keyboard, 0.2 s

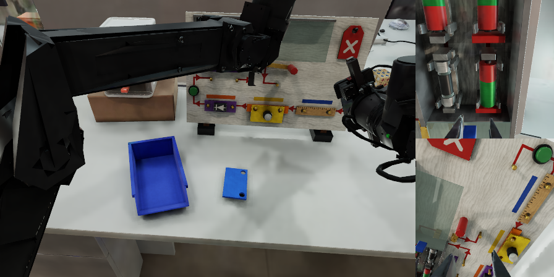R 260 262 427, -1 27 96, 46 85 -24, 30. L 97 208 556, 7 26 96, 2 -96 26, 22. Camera 483, 1 67 74, 100 -1 0

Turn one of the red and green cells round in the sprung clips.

R> x1 L> a5 r1 w5 x1
